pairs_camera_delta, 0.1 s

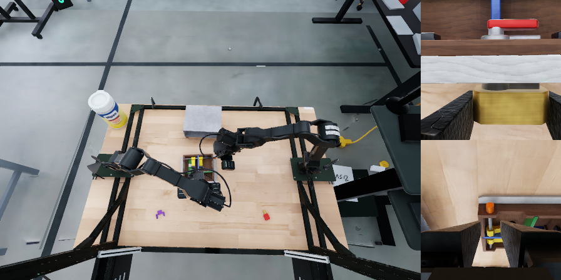R 45 74 892, -49 36 80, 4 92 -39, 24. L -49 235 852, 0 17 98, 100 -4 1, 42. Camera 920, 0 -40 -92

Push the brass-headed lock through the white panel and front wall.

R: rotation rx=+0.0 ry=+0.0 rz=+0.1 grip=+1 | L: position x=-1 y=-6 z=+2 rotation rx=+0.1 ry=+0.1 rz=+0.0 grip=-42
